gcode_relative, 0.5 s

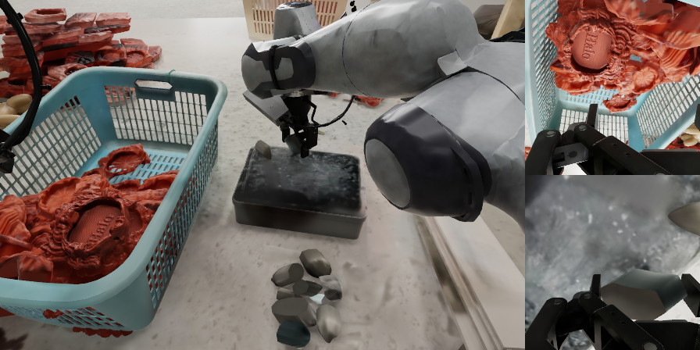R 723 -86 116, 0 -7 -100, 88 48 -3, 75. L 344 366 390, 47 1 -88, -2 100 0, 88. Camera -4 36 672, 75 -4 -66, -5 -100 0

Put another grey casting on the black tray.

T1 G91 G1 X-0.2 Y0.3 Z0.6 A0.2 B0.2 C-0.2 S34.8
